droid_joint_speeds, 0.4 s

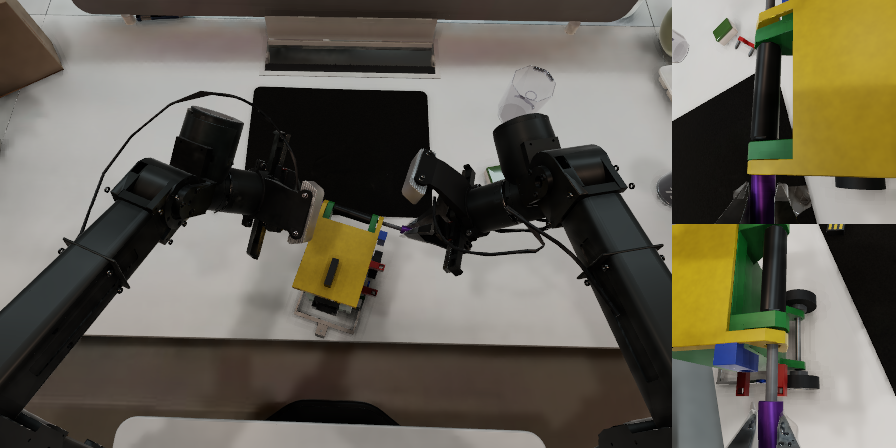R joints 12 107 97 -70 -43 -52, 355 -110 179, -1 69 -72, 92 -27 -27, 11. L joints -22 105 89 -39 36 84, 394 41 179, 19 -73 -66, -83 24 -50, 11. Camera 143 -4 756, 35 1 -94, 4 -100 0

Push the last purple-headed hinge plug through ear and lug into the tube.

[0.04, 0.02, 0.03, 0.02, 0.01, 0.05, 1.00, 0.00, 0.00, 0.00, 0.00, 0.00, 0.00, 1.00]
